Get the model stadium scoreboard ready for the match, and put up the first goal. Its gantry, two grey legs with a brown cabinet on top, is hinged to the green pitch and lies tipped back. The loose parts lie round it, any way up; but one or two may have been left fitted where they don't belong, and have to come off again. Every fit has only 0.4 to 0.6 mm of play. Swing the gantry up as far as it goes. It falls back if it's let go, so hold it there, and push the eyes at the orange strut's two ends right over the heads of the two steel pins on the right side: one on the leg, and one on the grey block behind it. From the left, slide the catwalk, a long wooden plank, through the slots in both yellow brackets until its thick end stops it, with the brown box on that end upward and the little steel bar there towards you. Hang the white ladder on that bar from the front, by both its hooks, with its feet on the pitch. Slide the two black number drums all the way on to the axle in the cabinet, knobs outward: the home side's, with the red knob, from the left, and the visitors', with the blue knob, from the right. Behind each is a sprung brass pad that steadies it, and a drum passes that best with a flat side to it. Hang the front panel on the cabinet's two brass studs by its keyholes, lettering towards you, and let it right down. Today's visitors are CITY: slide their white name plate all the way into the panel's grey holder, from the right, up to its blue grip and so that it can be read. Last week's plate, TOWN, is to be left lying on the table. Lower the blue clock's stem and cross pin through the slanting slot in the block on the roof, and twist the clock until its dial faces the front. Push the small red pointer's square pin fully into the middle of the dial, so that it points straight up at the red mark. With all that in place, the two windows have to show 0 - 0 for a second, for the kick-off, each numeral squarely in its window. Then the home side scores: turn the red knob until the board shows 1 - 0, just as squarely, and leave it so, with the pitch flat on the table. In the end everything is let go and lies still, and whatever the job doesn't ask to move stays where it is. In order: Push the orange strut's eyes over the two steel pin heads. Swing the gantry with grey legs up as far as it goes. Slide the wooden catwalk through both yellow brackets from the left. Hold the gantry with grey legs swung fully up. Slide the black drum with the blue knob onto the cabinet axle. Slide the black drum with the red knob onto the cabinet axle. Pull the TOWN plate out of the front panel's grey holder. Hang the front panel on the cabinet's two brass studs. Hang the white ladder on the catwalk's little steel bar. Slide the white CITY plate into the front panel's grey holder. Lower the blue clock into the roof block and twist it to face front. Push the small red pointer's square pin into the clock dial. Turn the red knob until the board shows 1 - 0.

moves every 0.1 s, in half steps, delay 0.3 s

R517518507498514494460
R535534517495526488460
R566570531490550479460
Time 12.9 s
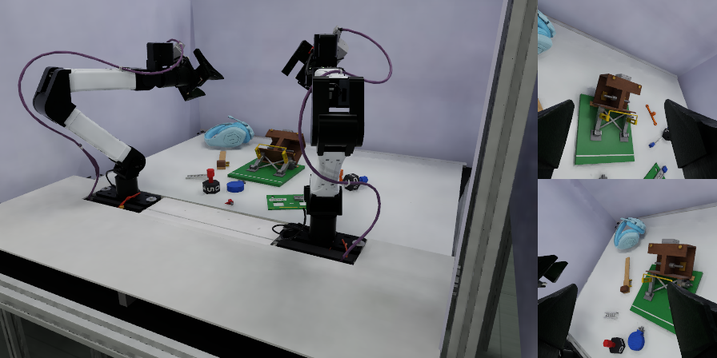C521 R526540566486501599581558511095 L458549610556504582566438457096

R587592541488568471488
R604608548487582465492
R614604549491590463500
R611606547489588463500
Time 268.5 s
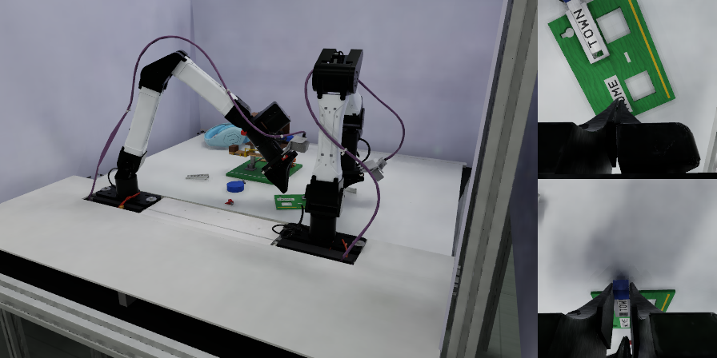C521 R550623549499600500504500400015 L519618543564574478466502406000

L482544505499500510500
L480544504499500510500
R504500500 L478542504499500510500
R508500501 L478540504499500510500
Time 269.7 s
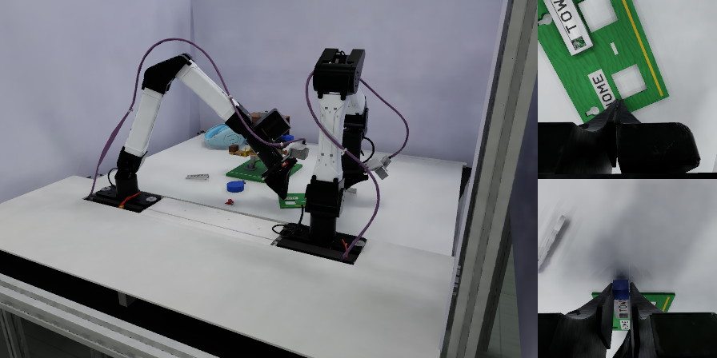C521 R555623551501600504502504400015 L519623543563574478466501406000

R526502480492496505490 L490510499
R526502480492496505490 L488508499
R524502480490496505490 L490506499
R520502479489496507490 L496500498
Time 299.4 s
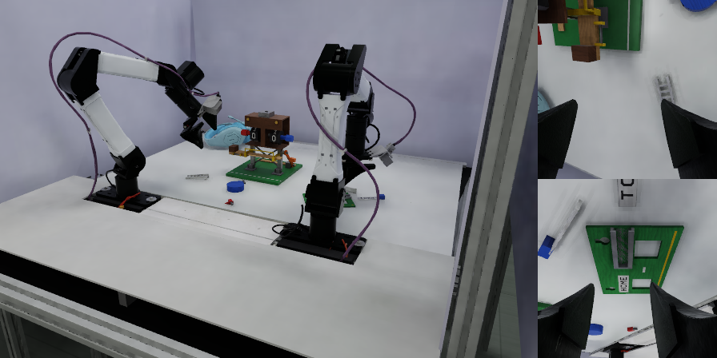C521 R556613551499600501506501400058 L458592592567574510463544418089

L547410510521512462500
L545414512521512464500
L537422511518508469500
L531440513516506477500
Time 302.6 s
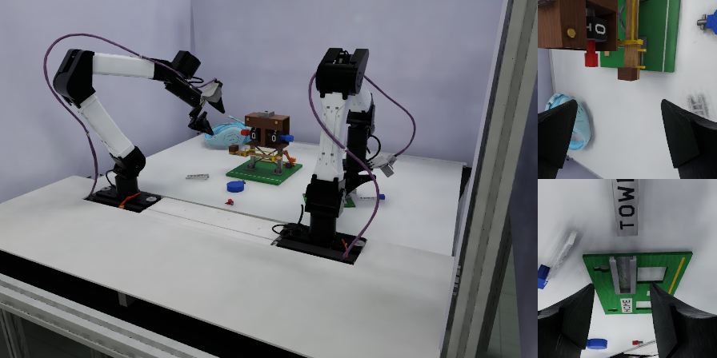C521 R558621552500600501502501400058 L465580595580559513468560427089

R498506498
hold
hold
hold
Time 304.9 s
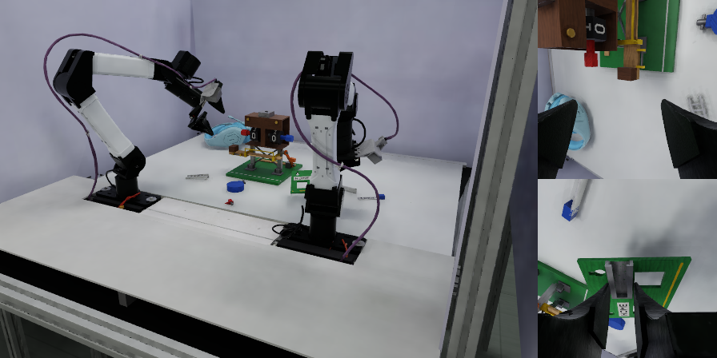C521 R547605549512592536491537408024 L465580595580559513468560427089

R467404562573530486490
R463400565575528490490
R461396567579528492490
R454394569579526496490
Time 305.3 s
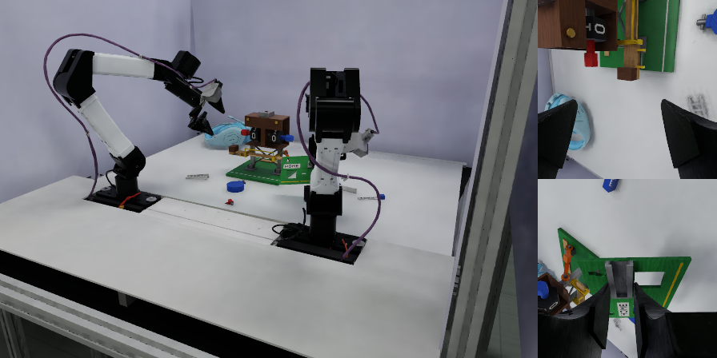C521 R539596552523579558489561422024 L465580595580559513468560427089

R448392568578526498490
R445398566574522502490
R443408562568520503490
R452418554562520505490
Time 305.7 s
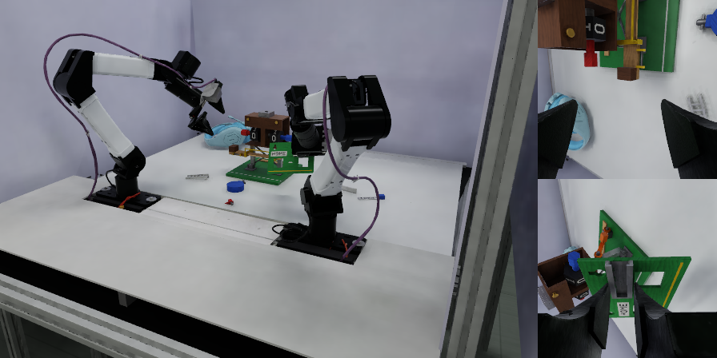C521 R528589557529558576491581441024 L465580595580559513468560427089

R454422550558518505490
R460420547556518506490
R462424545552516508490
R467430539548514506490
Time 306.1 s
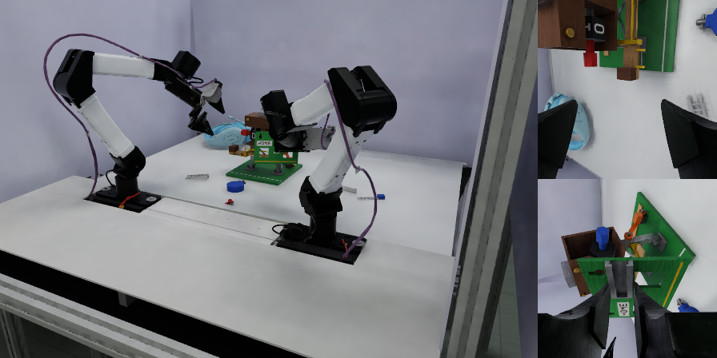C521 R517585564533539586494592461023 L465580595580559513468560427089

R469432536544512505490
R471436532542512505490
R472438530540510505490
R472440528538510505490
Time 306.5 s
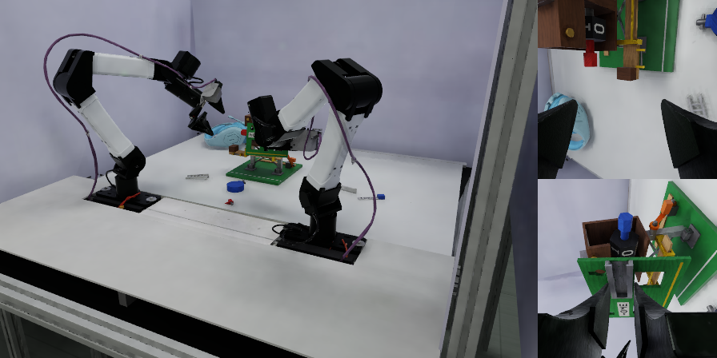C521 R511582569538524590494597477023 L465580595580559513468560427089

R472440526536508505490
R472444526534508505490
R472446528532506505490
R470458530524504504490
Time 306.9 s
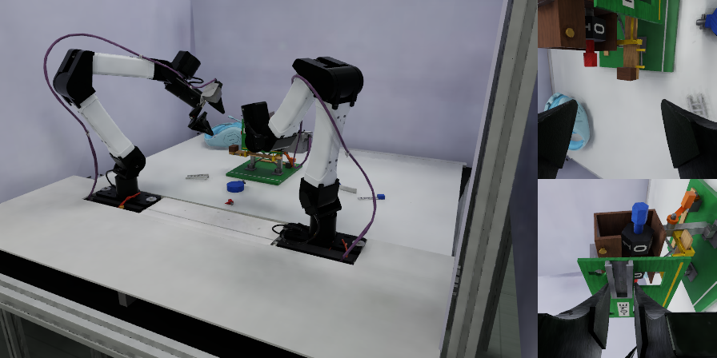C521 R506581573541512590496599488023 L465580595580559513468560427089

R467466532520502504490
R472458524518500505490
R477456516515500507490
R479450510515496509490
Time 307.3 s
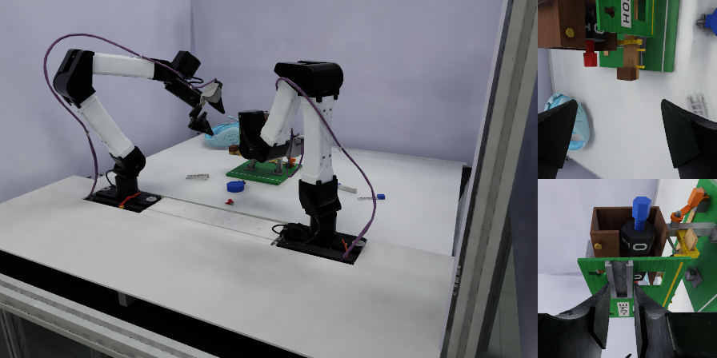C521 R503583577544505590500600494023 L465580595580559513468560427089

R477448510515494511490
R482454521515494511490
R488458529515494509490
R495462538513496509490
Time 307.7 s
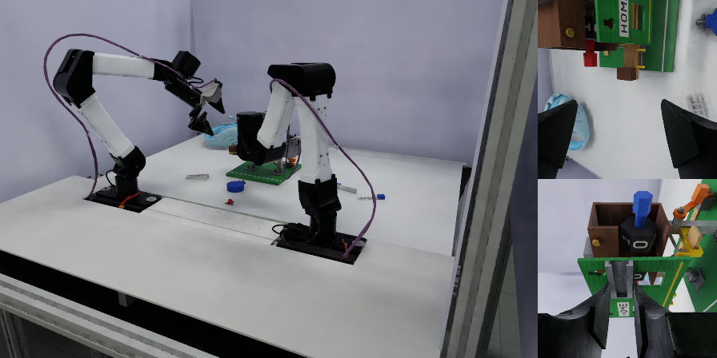C521 R502584578544503590501600496023 L465580595580559513468560427089

R499466542511496507490
R503466542511498507490
R501468540511498507490
R494468530511496507490
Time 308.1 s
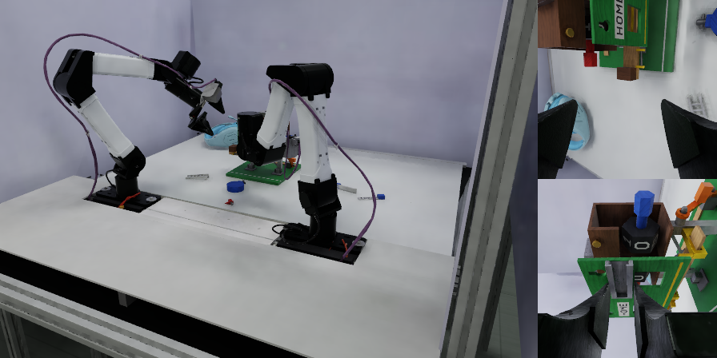C521 R503584580545503589501600497023 L465580595580559513468560427089

R488464523511494507490
R485458517513494507490
R485456517513494507490
R485458517513494507490
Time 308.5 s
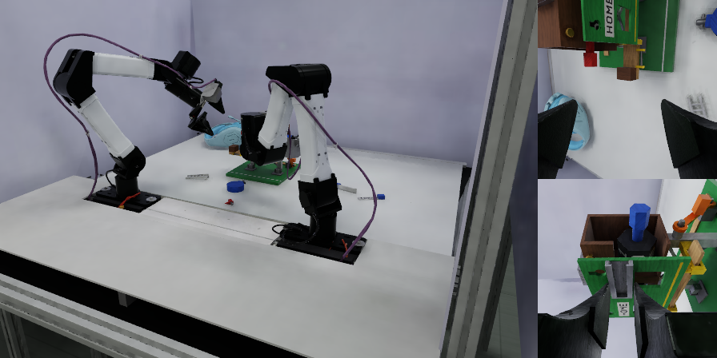C521 R505585583547503588501600496023 L465580595580559513468560427089

R487460515511494507490
R487464513511496507490
R491474507508496505490
R496484504
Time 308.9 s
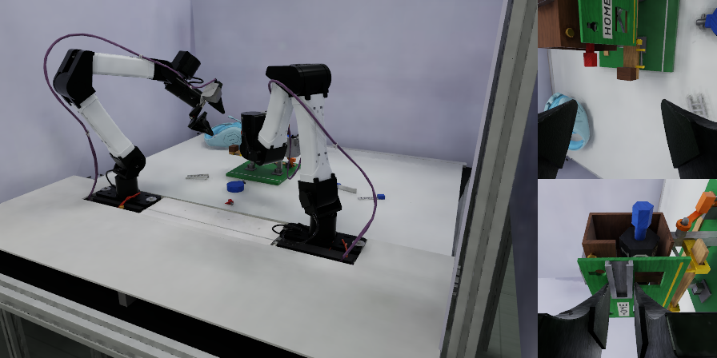C521 R505584584546502589500600498023 L465580595580559513468560427089

R500494502
R502496500
hold
hold
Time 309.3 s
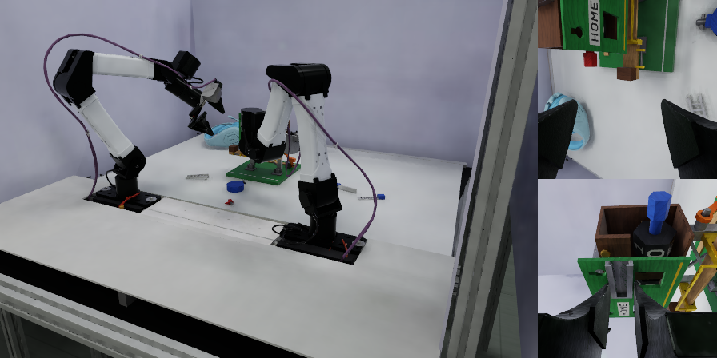C521 R503581585544500590498600501023 L465580595580559513468560427089

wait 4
R504502504498500500490
R505506512498500498490
R507508515
R507510517
R503514512
R501514512
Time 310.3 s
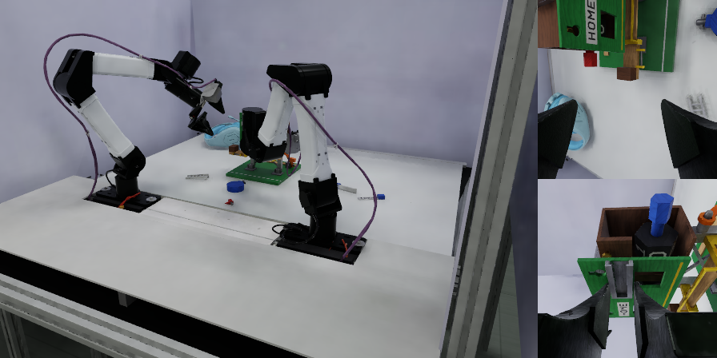C521 R504580586544499590498600502023 L465580595580559513468560427089

R499516512496500496490
R499516512
R497518510496500496490
R498520506494500496490
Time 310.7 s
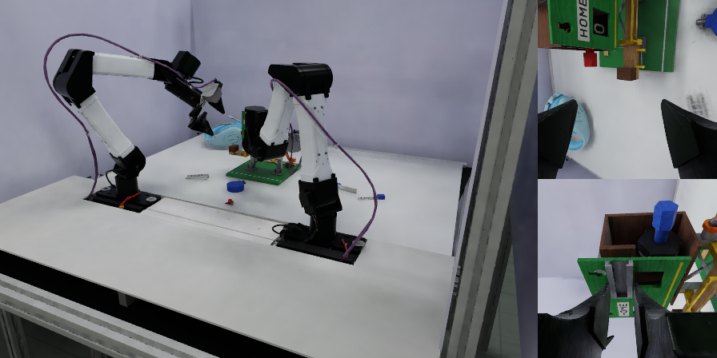C521 R506580587544499590497600503023 L465580595580559513468560427089

R498518506
R498518504
R498518504
R498518504
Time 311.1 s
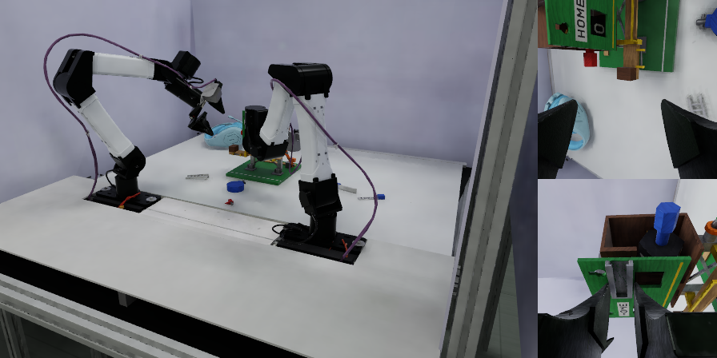C521 R506579588544499590498600503023 L465580595580559513468560427089

R498516504
R498508502
hold
hold
hold
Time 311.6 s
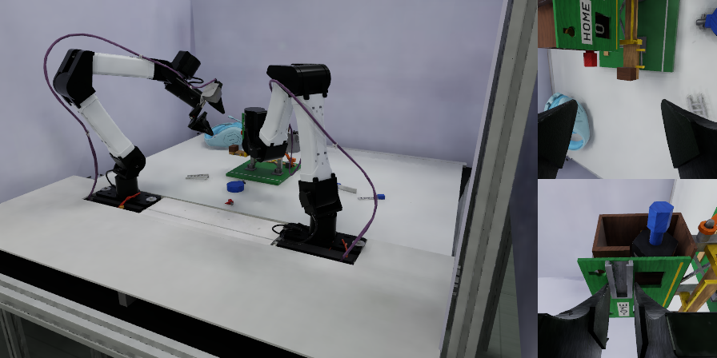C521 R505581589544500590499600501023 L465580595580559513468560427089

R502502500
R502502500
R504502502
R504502502
R504502502
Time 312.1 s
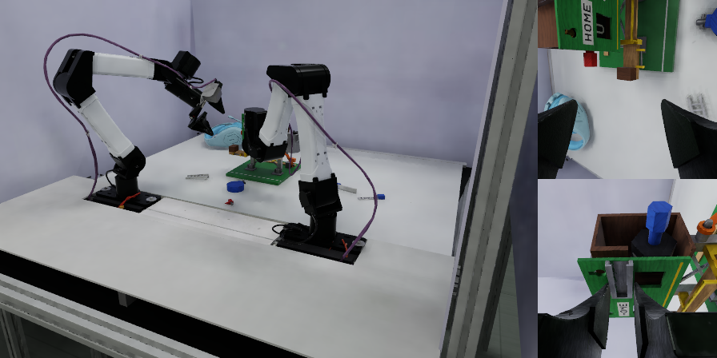C521 R505582589544500590499600501023 L465580595580559513468560427089

R502502502500502500490
R500502504
R502502504
R502502504
R504502504
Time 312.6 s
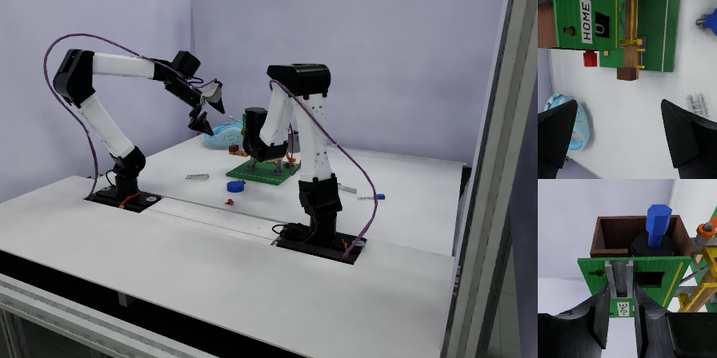C521 R506582589544500590499600500023 L465580595580559513468560427089

R504502504
R504502504
R504502504
R504502504
R504502504
R504502502
R504502502
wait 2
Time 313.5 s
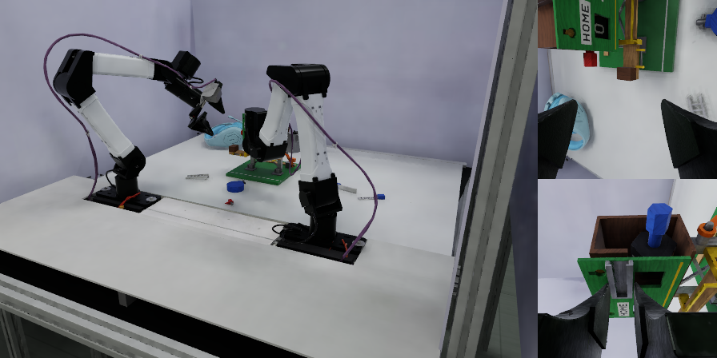C521 R506582590545500590499600501023 L465580595580559513468560427089

hold
R500502498
R496502494
R496502494
R498502494
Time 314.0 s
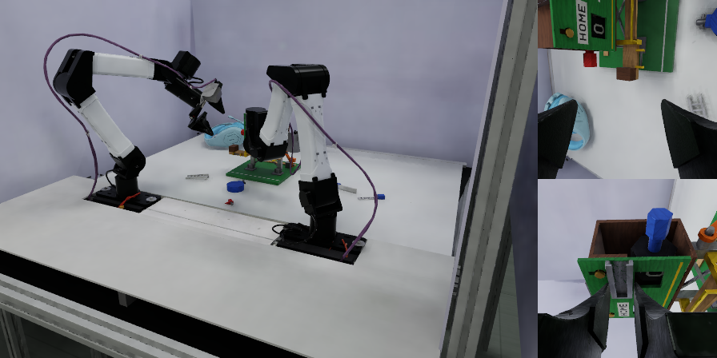C521 R507582591545500589499600501024 L465580595580559513468560427089

R498502496
R500502498500502500490
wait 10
R502500502
R500498504
hold
R502498504
R500500504
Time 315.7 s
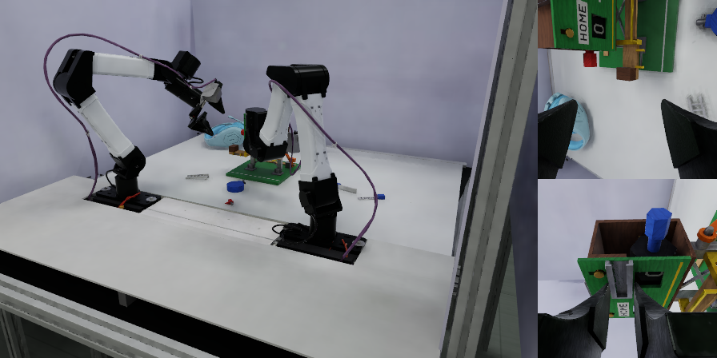C521 R507582591546500589499600501024 L465580595580559513468560427089

R502500504
R498502504
R498504502
R496506500
R496508500
R498508500
R498504500
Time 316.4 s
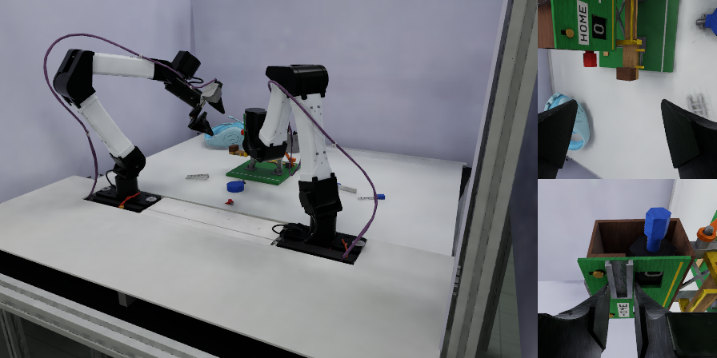C521 R507582591546500589499600501024 L465580595580559513468560427089

R498504500
R498506500
R498506500
R498504500
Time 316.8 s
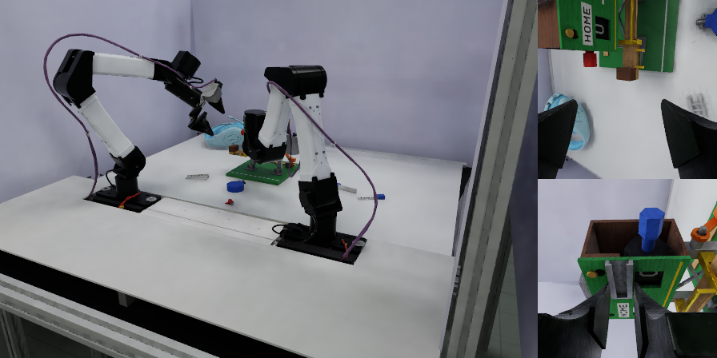C521 R506584591547500588499600501024 L465580595580559513468560427089

R498504500
R498504500
R498504500
R498504500
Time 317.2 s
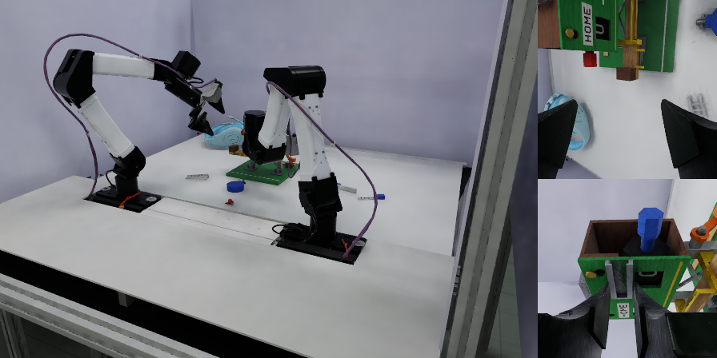C521 R506584591547499588499600501024 L465580595580559513468560427089

R496504500
R496504500
R496504500
R498504500
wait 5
R500504498498498500523
R500504498498498500523
R498504498498498500521
hold
hold
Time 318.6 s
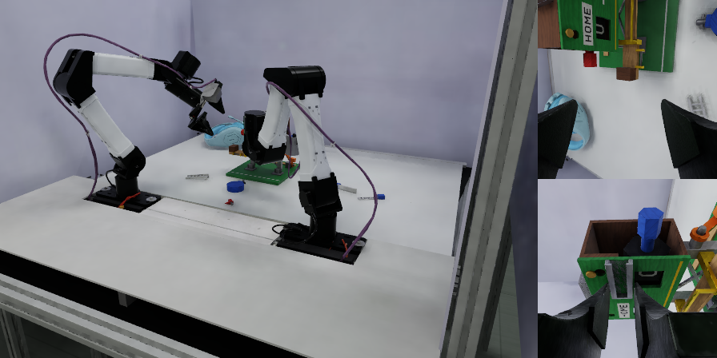C521 R506584591547500588499600501034 L465580595580559513468560427089

R502496500
R502494500
R493494481 L480522496489492511469
R485492463502502500500 L463544489478484522469
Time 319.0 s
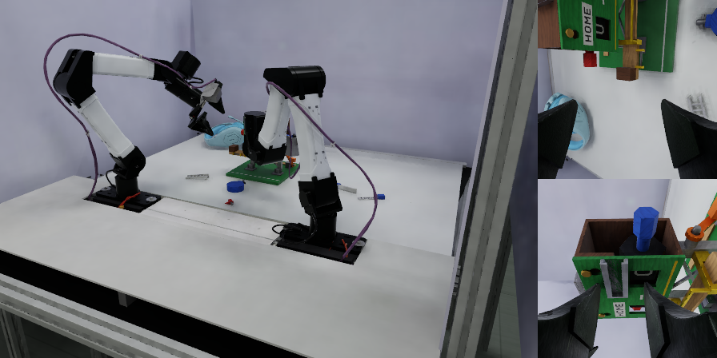C521 R506585591546500589500600500045 L465580595580559513468560427089

R464498453498490494500 L431578480459470541477
R442494449495478490500 L408602477443458556500
R453508458482454471484 L393614477437450563500
R469520465472434452484 L387610479437446565500
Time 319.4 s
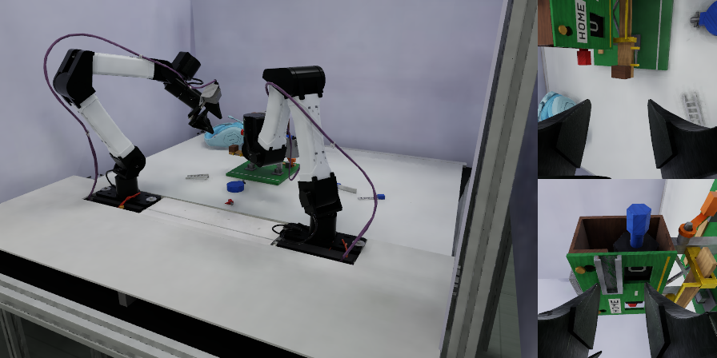C521 R504587588544502590500600498045 L464583593577562512467555424059

R503536464463422441488 L412588497450450552500
R527546462459420437500 L435572515463456539500
R534548455461416437500 L465564515476470526500
R528548448461412439500 L483562507485480517500
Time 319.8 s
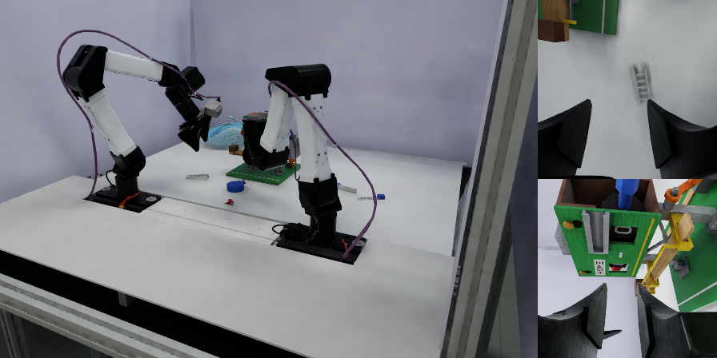C521 R499591581525507597514598489030 L451600590554584503472522406058

R529546444463412439500 L491560493489490513500
R533542440465412441500 L487562481489494513500
R539538441467414441500 L487544485493496511500
R544526447469414441500 L493524491497498508500
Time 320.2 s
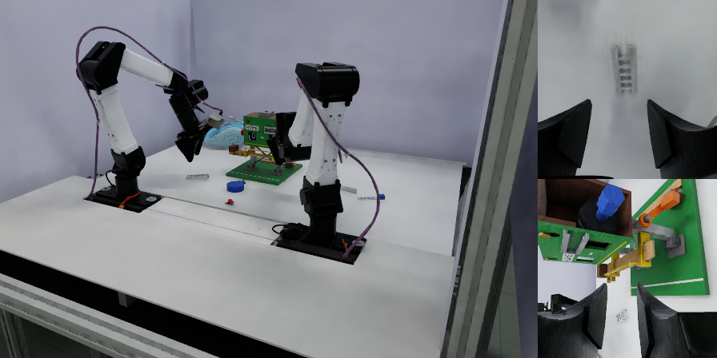C521 R511595577498523597543588480030 L446610591542591497484505401058

R548506458474414444500 L496510498
R551496458476414444500 L496506500
R555496458476416444500 L494506498
R560506457472418444500 L494508496498498506500
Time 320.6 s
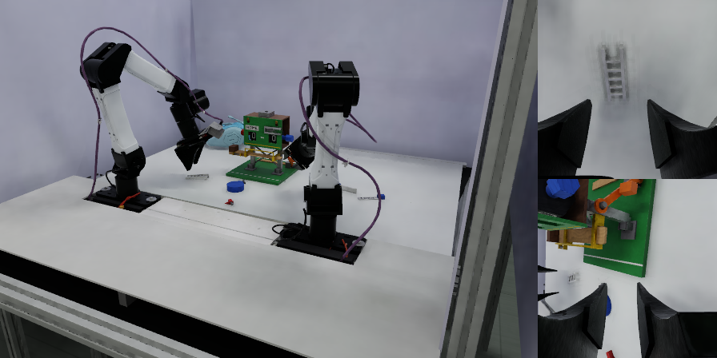C521 R522602570477546585569570481030 L444615589539592495485501401058

R564508457468418443500 L494506496
R569506459468418443500 L494506496
R571502464470418443500 L494504498
R575500466470420443500 L496502498
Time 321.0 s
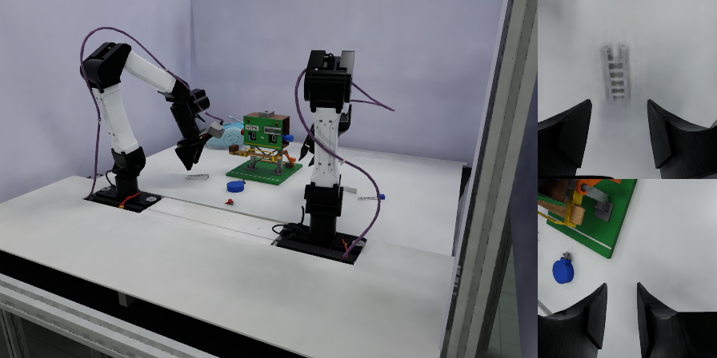C521 R532601567465565568587549499030 L444616590539592495485501401058

R581504466469420441500 L496502496
R587504471467422437500 L496502496
R590504473467422435500 L498500496
R594502475465422435500 L498500498
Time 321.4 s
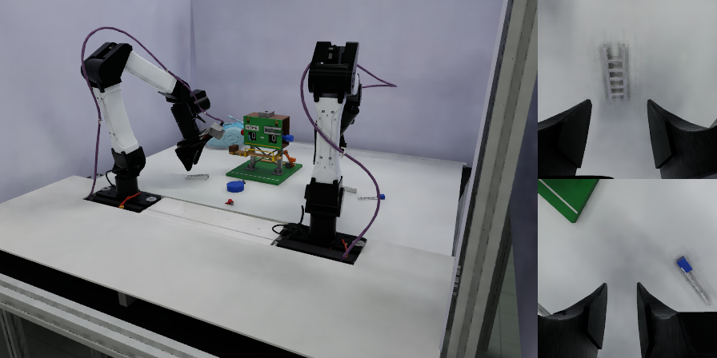C521 R542601565463582543593528525030 L444616590538592495485501401058

R590502481467426439500
R581500490469428441500
R564504505478440450500
R551504518487450459500
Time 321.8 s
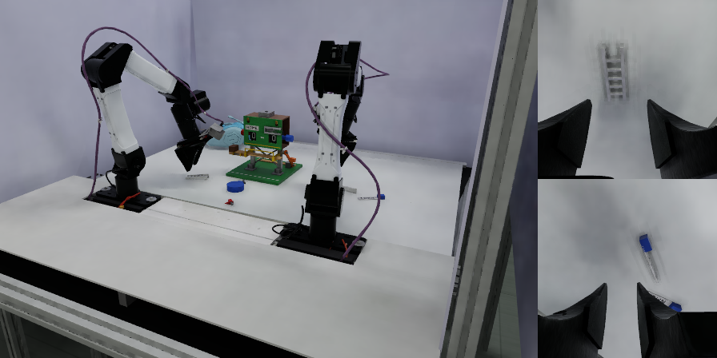C521 R554603563477595519585510552030 L444616589537593495485500401058

R535518517494466471500
R525532512495478482500
R516540503495486490500
R509550491491490493500
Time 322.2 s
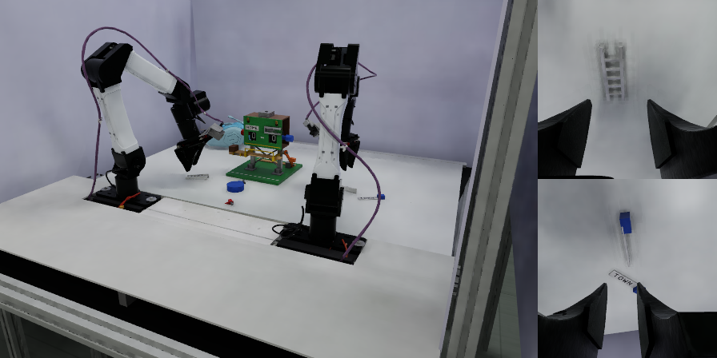C521 R562606563494600504569501572030 L444616589537593494485500401058

R505538490492492495500
R504520498496492496500
R506506506500494496500
R505502508502494496500
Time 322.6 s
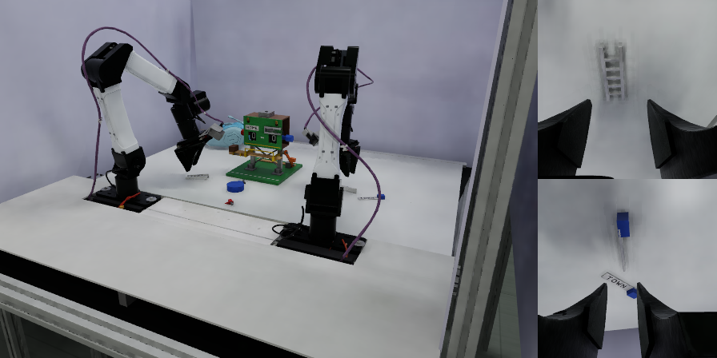C521 R563611562498600500566502575030 L444616589537593494485500401058

R506502506500494496500
R506502506500494496500
R504502504500494496500
R502502504
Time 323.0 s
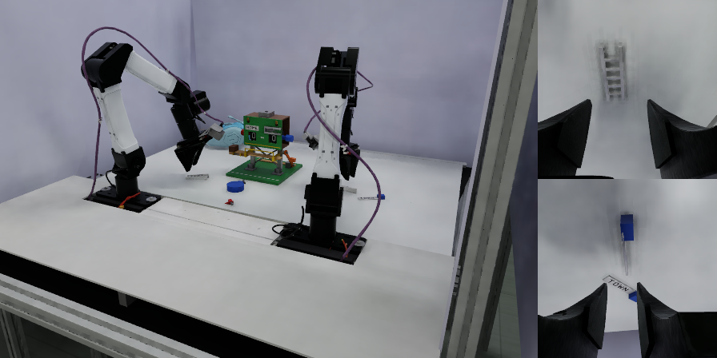C521 R563613561498600499565502576030 L444616589537593494485500401058

hold
hold
hold
hold
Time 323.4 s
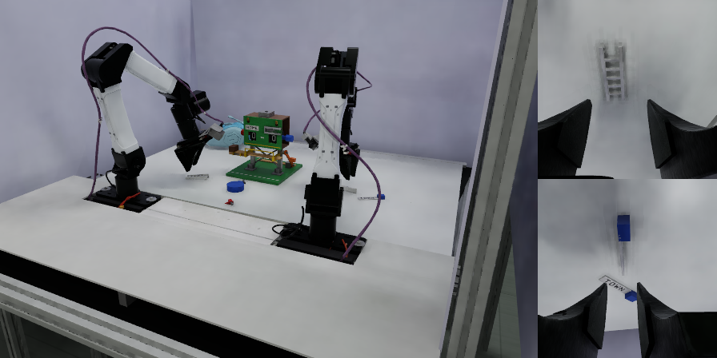C521 R564613562499600499563501577030 L444616589537593494485500401058

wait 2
R500514498 L508512505502498498500
R500530496 L513524507
R498542496498502500500 L517538509
R500548498 L518546505
R502540504 L512546501
R502530506 L510538501
